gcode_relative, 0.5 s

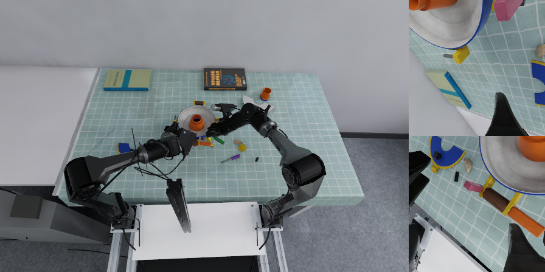R 281 -52 210, 11 60 -79, 42 -75 -51, 24. L 272 129 200, 62 21 -76, -76 41 -51, 40. Camera -194 -8 968, 52 -2 -85, -1 -100 2

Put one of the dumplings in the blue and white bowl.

T1 G91 G1 X0.0 Y0.0 Z0.0 A0.0 B0.0 C0.0 S24.8
T2 G91 G1 X2.3 Y14.4 Z-18.0 A-8.8 B3.4 C17.2 S40.5
